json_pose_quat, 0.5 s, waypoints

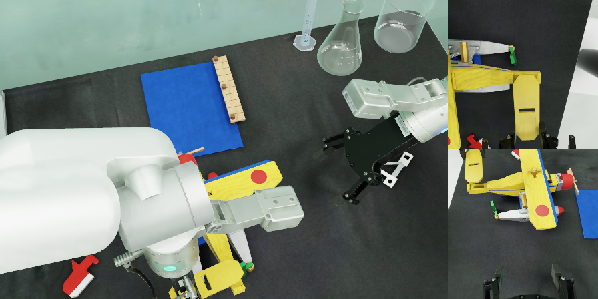R 445 -180 112, -2 72 -70, 100 4 1, 69. L 327 62 120, 1 -2 -100, -98 -20 0, 33. Camera 98 64 821, 51 -12 -85, -23 -97 0
{"right": {"position": [0.445, -0.180, 0.112], "rotation": [0.275, -0.637, -0.666, -0.274], "gripper": 0.069}, "left": {"position": [0.327, 0.062, 0.120], "rotation": [0.007, 0.774, -0.633, 0.011], "gripper": 0.033}}

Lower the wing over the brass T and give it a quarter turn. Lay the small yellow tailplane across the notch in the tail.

{"right": {"rotation": [0.275, -0.636, -0.666, -0.275], "gripper": 0.071}, "left": {"position": [0.334, 0.037, 0.116], "rotation": [0.001, 0.766, -0.643, 0.005], "gripper": 0.000}}
